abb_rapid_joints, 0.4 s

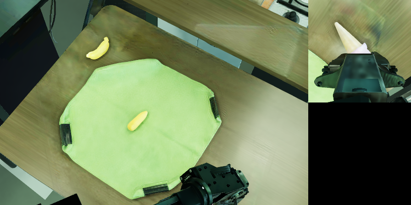R joints -29 16 19 -1 55 18, 277 -155 33, -1 1 -100, -73 -68 0, 42. Camera 105 -140 756, 36 23 -91, 55 -84 0
MoveAbsJ [-28.6,16.4,19.2,-0.7,54.8,18.2], vmax, fine, tool0;
g_MoveTo 41.9;

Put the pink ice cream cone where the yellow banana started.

MoveAbsJ [-28.8,17.5,18.7,-1.0,54.9,18.0], vmax, fine, tool0;
g_MoveTo 0.0;
